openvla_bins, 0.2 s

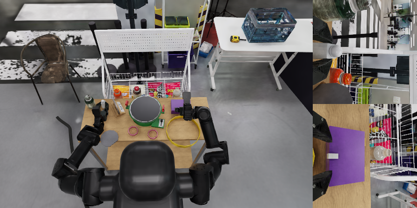R 188 33 1374, 0 -8 100, 100 0 0, 58. L -401 -9 1444, -8 -67 73, 100 -6 5, 29. Camera 1361, 1 -55 -84

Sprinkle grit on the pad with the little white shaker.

128 128 128 128 128 128 153 128 128 128 128 128 128 61
